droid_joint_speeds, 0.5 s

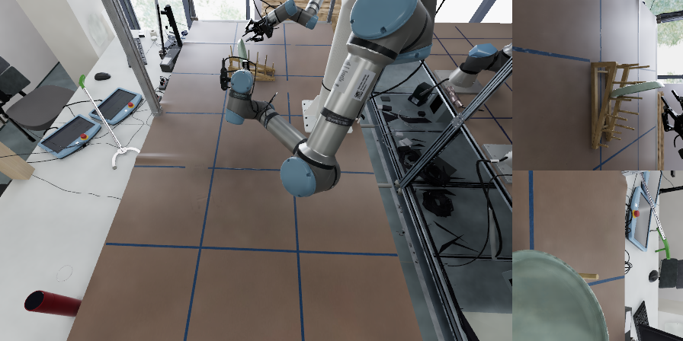R joints 25 -103 127 -53 52 -22, 475 -399 256, 84 -1 -54, 54 0 84, 35. L joints -47 -116 -97 -166 -135 -102, 439 103 321, -1 -84 -54, 0 -54 84, 88. Camera 369 1106 1013, 2 -57 -82, -100 -3 0

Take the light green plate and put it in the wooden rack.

[-0.32, -0.32, 0.33, -0.18, -0.26, 0.25, 0.00, 0.00, 0.00, 0.00, 0.00, 0.00, 0.00, 0.00]
